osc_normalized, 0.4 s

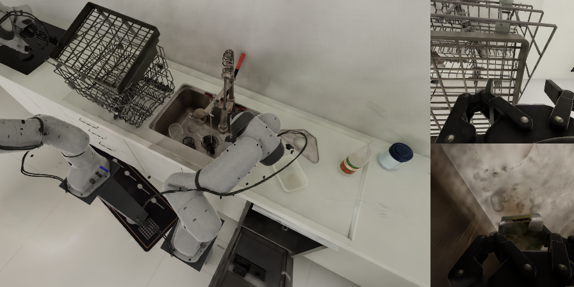R 583 -267 56, 12 -8 -99, 47 88 -1, 62. L 352 653 638, 49 2 -87, 0 100 2, 89. Camera -160 -481 1370, 45 24 -86, 47 -88 0

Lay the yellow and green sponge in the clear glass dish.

[0.056, -0.006, 0.553, 0.385, -0.075, -0.065, 0.52, 0.000, 0.000, 0.000, 0.000, 0.000, 0.000, -1.00]
